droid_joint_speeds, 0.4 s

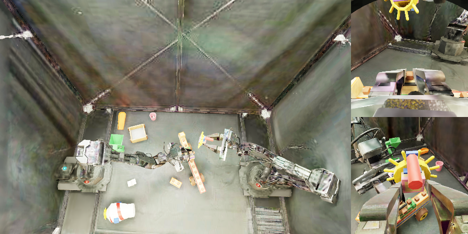R joints -35 -39 59 -69 -22 65, 128 -143 273, 24 95 -21, 97 -25 -1, 30. L joints 4 17 29 -31 -35 22, 106 -78 149, 36 -90 -26, -93 -37 0, 12. Camera -219 11 1244, 44 0 -90, 3 -100 2

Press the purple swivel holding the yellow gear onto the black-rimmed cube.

[-0.75, 0.04, 0.11, -0.70, -1.01, -0.03, 1.00, 0.00, 0.00, 0.00, 0.00, 0.00, 0.00, 1.00]
